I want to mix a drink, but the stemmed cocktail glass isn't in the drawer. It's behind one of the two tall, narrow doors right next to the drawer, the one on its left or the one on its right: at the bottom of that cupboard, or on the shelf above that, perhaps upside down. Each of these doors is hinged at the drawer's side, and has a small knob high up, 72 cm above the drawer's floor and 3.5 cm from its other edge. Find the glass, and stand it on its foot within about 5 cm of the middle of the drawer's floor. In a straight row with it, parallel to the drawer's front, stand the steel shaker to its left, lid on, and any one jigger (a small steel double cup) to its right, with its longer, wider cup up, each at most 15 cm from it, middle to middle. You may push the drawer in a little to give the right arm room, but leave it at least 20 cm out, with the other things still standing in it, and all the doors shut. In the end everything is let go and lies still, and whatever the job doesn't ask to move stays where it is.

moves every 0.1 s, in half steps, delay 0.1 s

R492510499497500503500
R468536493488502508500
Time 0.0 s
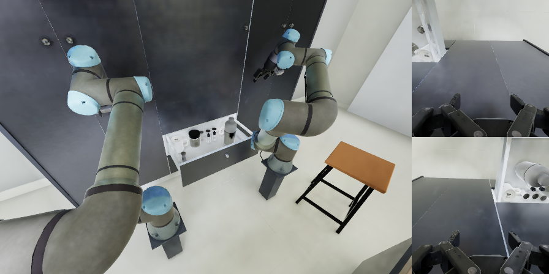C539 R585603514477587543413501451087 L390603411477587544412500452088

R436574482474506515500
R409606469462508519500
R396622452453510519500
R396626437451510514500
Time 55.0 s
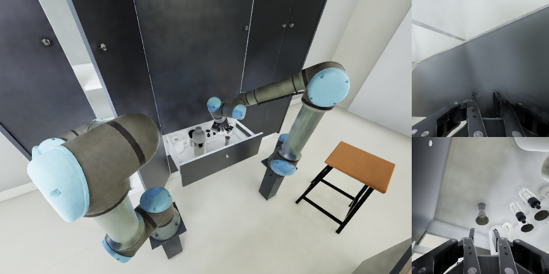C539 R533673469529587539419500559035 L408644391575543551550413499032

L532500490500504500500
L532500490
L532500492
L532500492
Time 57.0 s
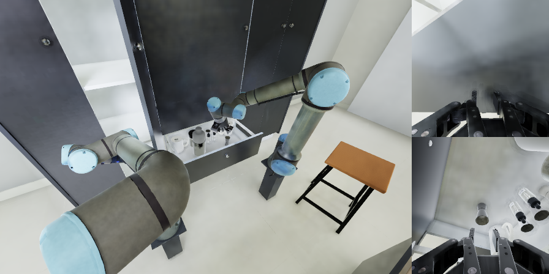C539 R533673469529587539419500559035 L436645387578543546550414496032

L533500503500502500500
L523498503
L522498505
L524500506500502500500
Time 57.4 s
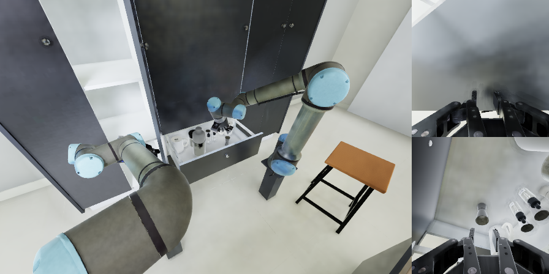C539 R533673469529587539419500559035 L441644388578543545550414495032

L533500509
L533500509
L533500509501502498500
L530500506
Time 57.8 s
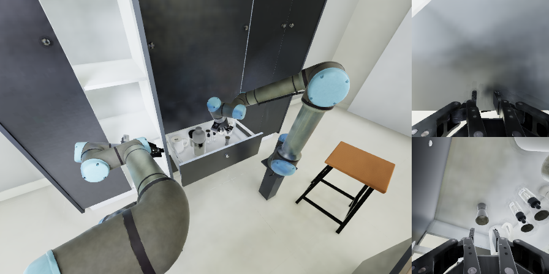C539 R533673469529587539419500559035 L446644389579543544550414495032

L527500507
L526498506500502500500
L524500506
L509496499
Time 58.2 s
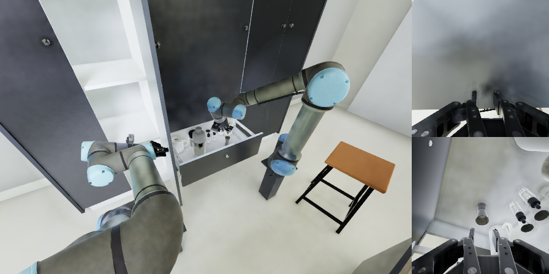C539 R533673469529587539419500559035 L451644390580543543550413494032

L493496495
L485494494
L487494495
L491496496
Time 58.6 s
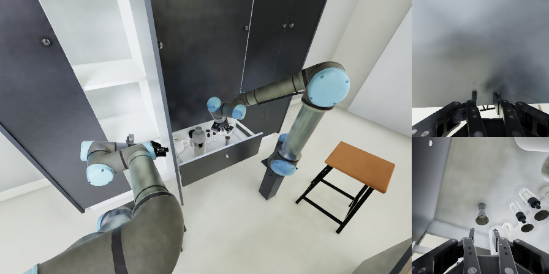C539 R533673469529587539419500559035 L451644389580543543550413494032

L488486497
L486478496
L483470493
L483474493
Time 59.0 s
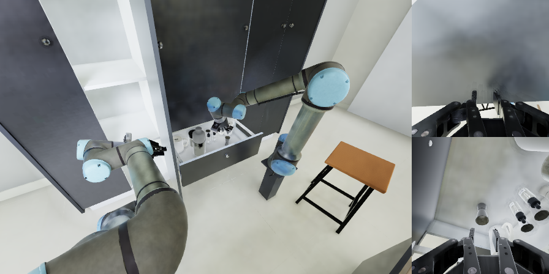C539 R533673469529587539419500559035 L449641388580543543549413494032

L491484496
L496494500
hold
hold
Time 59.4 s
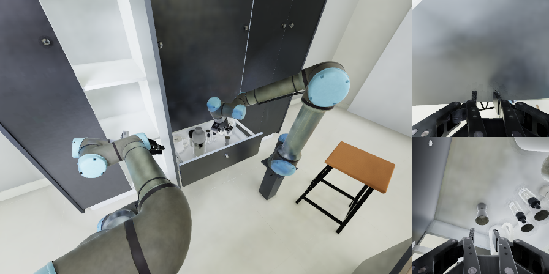C539 R533673469529587539419500559035 L447639388580543543550413494032

hold
L497504501501500503500
L491512507504504506500
L483526515509508515500
L476538522515514521500
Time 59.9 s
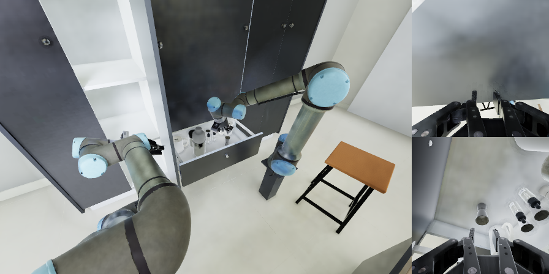C539 R533673469529587539419500559035 L446640389579544543552415492032

L466550529521518528500
L459562535526522532500
L451574540528524538500
L447582543530528543500
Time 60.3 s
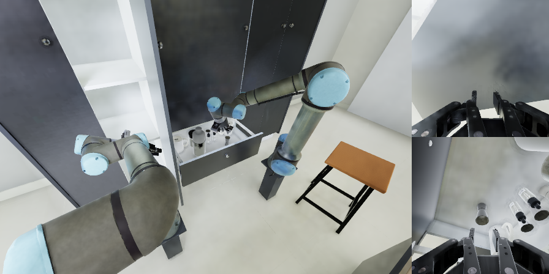C539 R533673469529587539419500559035 L440649394575552540564428474032

L439592546532532548500
L437596547534534549500
L434600548535536551500
L432602548532538552500
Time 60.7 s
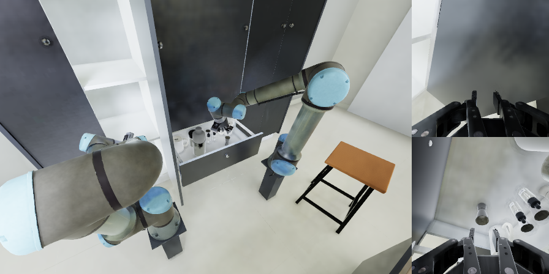C539 R533673469529587539419500559035 L427668404563567538574462445032

L432602548531540554500
L431600545530540554500
L435596542529540551500
L436592538527538550500
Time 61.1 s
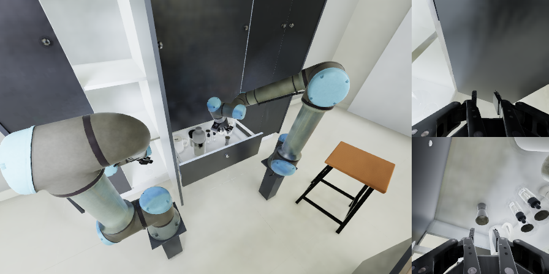C539 R533673469529587539419500559035 L415686412548579539564499423032

L440584534523536549500
L445576529520534545500
L449566524517532542500
L455558520515528537500
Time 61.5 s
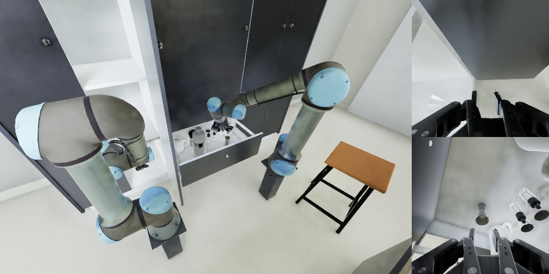C539 R533673469529587539419500559035 L404701418533585541541527413032

L463548517512524533500
L470538514508520527500
L479526509505514519500
L488516504502508510500
